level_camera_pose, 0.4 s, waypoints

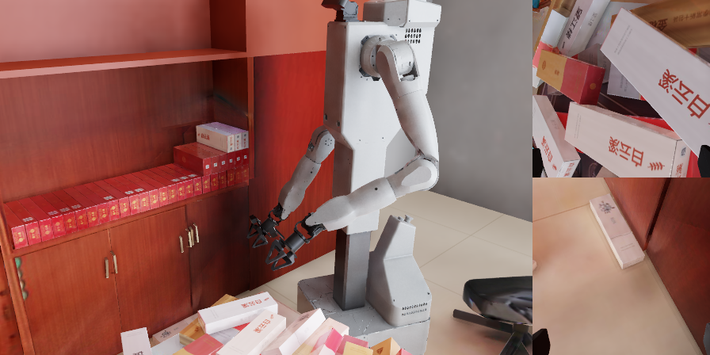R -74 1118 2122, -72 66 -20, -31 -6 95, 89. L 19 890 1507, -73 58 -36, 26 72 65, 89. Base. Camera 1138, 0 34 94, 100 0 0
R482780781428566480469494595089 L505722627427558464526572565089 B500500500

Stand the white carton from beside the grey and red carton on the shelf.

R492811783428566478469497595089 L512735629426556464542581541089
